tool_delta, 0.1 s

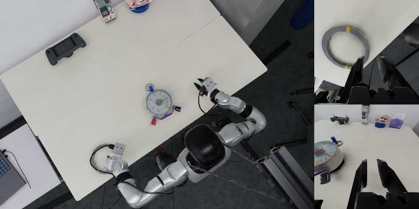R 185 1305 372, -65 42 64, 70 0 71, 21. L -198 1375 -7, 5 100 4, 96 -3 -27, 30. Camera 1440, -1 98 20, 100 1 0

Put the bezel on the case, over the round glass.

R500500500500500500499 L495495499504494500499
